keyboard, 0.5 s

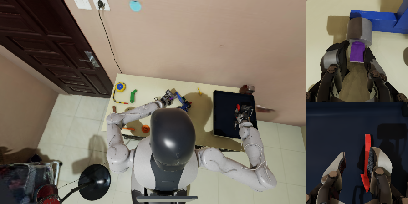R 704 1123 334, 18 51 84, 98 -3 -19, 37. L 152 1190 468, 64 52 57, 64 5 -77, 24. Camera 1227, -1 94 34, 100 1 0

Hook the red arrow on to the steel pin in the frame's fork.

R> d17 f1 s4 e1 L> x24
